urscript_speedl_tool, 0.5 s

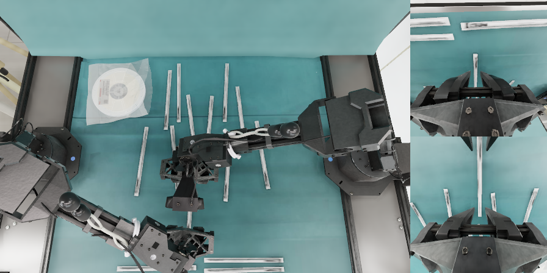R -44 750 96, -1 98 -20, -100 0 5, 26. L -52 752 -44, 1 98 21, -100 0 5, 26. Camera 796, 0 96 29, 100 1 0

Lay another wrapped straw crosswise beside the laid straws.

speedl(in_tool([-0.005, -0.001, 0.036, 0.00, 0.00, 0.02]), a=5) # right
rq_move(146) # right
speedl(in_tool([0.001, 0.001, 0.040, 0.00, 0.00, 0.00]), a=5) # left
rq_move(145) # left
